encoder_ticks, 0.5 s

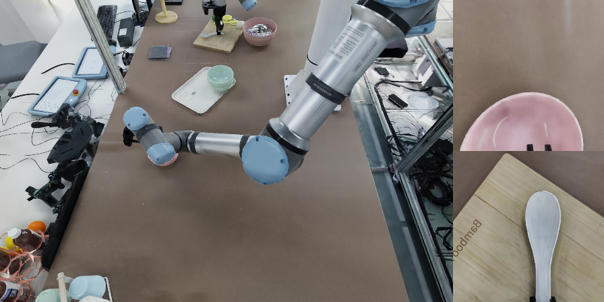R joints 52 -85 94 -62 120 34, 498 -494 38, 9 3 -100, 29 -96 0, 16. L joints -63 -126 -54 -135 -143 -50, 686 408 71, 0 -31 -95, -1 -95 31, 12. Camera 364 1066 1004, 4 -57 -82, -100 -4 -2
2636,1081,3113,1344,3415,2432,16,1333,620,1431,516,426,1484,12

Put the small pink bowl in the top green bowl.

2636,1081,3113,1344,3415,2432,0,1298,647,1483,474,403,1529,40
